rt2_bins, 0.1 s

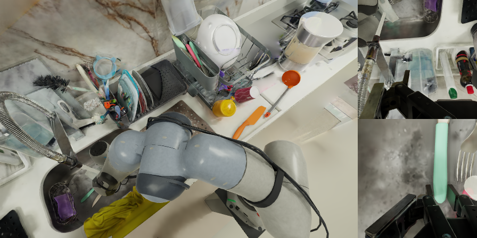R 459 153 14, -5 15 -99, 92 40 1, 27. L 346 352 594, 48 2 -88, 2 100 3, 87. Camera 131 -47 1014, 36 -26 -90, -58 -81 0

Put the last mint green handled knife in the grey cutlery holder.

0 128 128 128 128 128 128 185 128 128 128 128 128 128 1
